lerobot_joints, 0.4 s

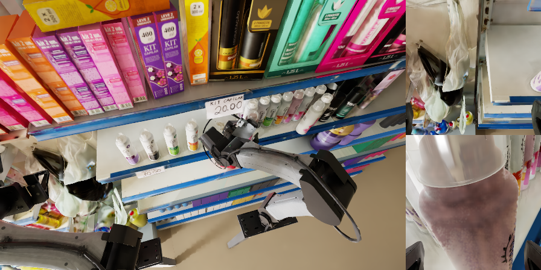R joints 33 77 43 -30 74 73, 296 -249 84, 63 -74 -25, -78 -61 -15, 81. L joints 70 65 88 -86 51 56, 190 388 253, 83 0 -56, 1 -100 1, 98. Camera -81 18 707, 53 -14 -84, -25 -97 0
{"right_j1.pos": 33.3, "right_j2.pos": 77.0, "right_j3.pos": 42.7, "right_j4.pos": -30.2, "right_j5.pos": 74.2, "right_j6.pos": 72.5, "right_grip.pos": 83, "left_j1.pos": 70.1, "left_j2.pos": 65.3, "left_j3.pos": 88.3, "left_j4.pos": -86.0, "left_j5.pos": 51.0, "left_j6.pos": 56.0, "left_grip.pos": 100}

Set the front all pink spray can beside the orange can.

{"right_j1.pos": 27.4, "right_j2.pos": 53.5, "right_j3.pos": 22.9, "right_j4.pos": 3.3, "right_j5.pos": 54.7, "right_j6.pos": 21.9, "right_grip.pos": 84, "left_j1.pos": 70.1, "left_j2.pos": 65.3, "left_j3.pos": 88.3, "left_j4.pos": -86.0, "left_j5.pos": 51.0, "left_j6.pos": 56.0, "left_grip.pos": 100}
